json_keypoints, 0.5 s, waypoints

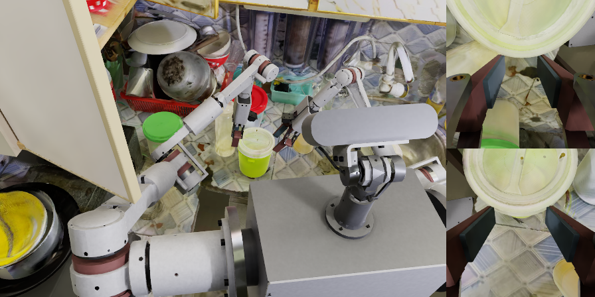R 558 -52 142, 9 48 -87, 98 -18 0, 56. L 579 85 151, 0 12 -99, -99 10 1, 36. Camera -271 211 1077, 66 -7 -75, -10 -99 0
{"right": {"points": [547.1, -109.6, 246.4, 520.0, -44.6, 142.0, 595.1, -58.6, 141.7]}, "left": {"points": [578.2, 70.6, 270.5, 550.9, 87.8, 151.6, 606.3, 82.0, 151.1]}}

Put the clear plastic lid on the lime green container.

{"right": {"points": [547.5, -108.9, 243.7, 522.6, -43.3, 139.5, 595.5, -57.0, 139.8]}, "left": {"points": [579.3, 72.0, 264.9, 551.8, 88.0, 145.8, 607.4, 82.1, 145.4]}}
